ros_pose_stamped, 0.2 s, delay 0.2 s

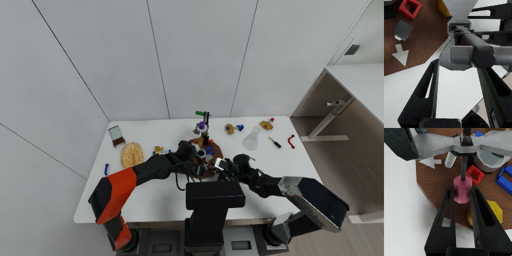R 258 -68 95, 50 71 -50, 86 -45 23, 16. L 231 -17 133, 21 -62 -76, -49 -73 47, 37. Camera -75 21 831, 62 0 -79, -3 -100 -2
right_pose: {position: {x: 0.2581, y: -0.0684, z: 0.0954}, orientation: {x: -0.707, y: -0.499, z: -0.471, w: 0.169}}
right_gripper: {position: 0.0156}
left_pose: {position: {x: 0.2310, y: -0.0175, z: 0.1334}, orientation: {x: 0.913, y: -0.211, z: 0.182, w: 0.297}}
left_gripper: {position: 0.0371}

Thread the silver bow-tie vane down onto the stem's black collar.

right_pose: {position: {x: 0.2588, y: -0.0674, z: 0.0979}, orientation: {x: -0.705, y: -0.499, z: -0.475, w: 0.169}}
right_gripper: {position: 0.0000}
left_pose: {position: {x: 0.2318, y: -0.0148, z: 0.1341}, orientation: {x: 0.911, y: -0.218, z: 0.180, w: 0.302}}
left_gripper: {position: 0.0483}
